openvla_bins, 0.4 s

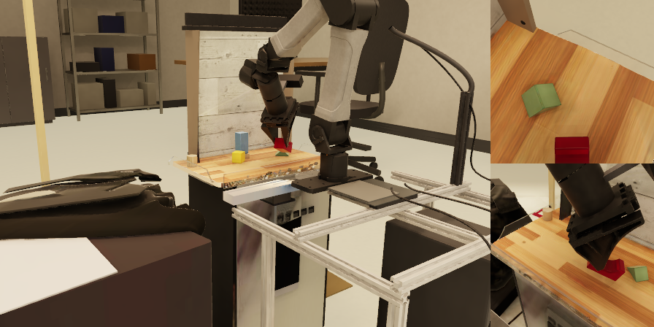R 97 -56 1280, 30 64 70, 88 9 -46, 26. Camera 324, 1 -97 -25

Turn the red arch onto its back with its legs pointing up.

115 148 125 168 120 104 0
